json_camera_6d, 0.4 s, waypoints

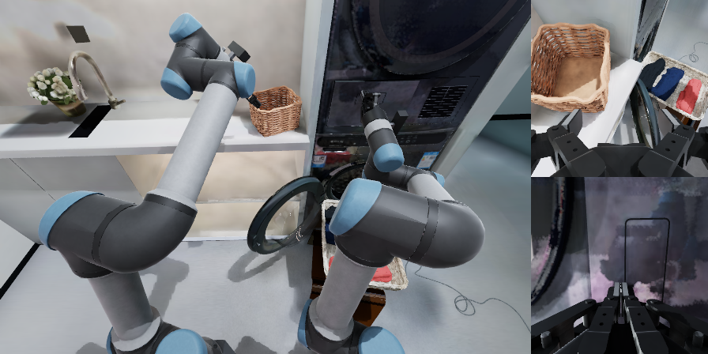R 348 -285 840, -1 -83 55, 3 55 83, 1. L -43 -260 802, 55 36 75, 44 64 -63, 85. Camera 723, -3 -69 -72
{"right": {"position": [0.348, -0.285, 0.840], "rotation": [1.000, -0.025, -0.017, 0.028, 0.552, 0.833], "gripper": 0.001}, "left": {"position": [-0.043, -0.260, 0.802], "rotation": [0.706, -0.681, -0.194, 0.444, 0.640, -0.628], "gripper": 0.085}}

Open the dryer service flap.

{"right": {"position": [0.348, -0.276, 0.836], "rotation": [1.000, -0.025, -0.018, 0.029, 0.550, 0.835], "gripper": 0.000}, "left": {"position": [-0.043, -0.260, 0.802], "rotation": [0.706, -0.681, -0.192, 0.445, 0.638, -0.628], "gripper": 0.085}}
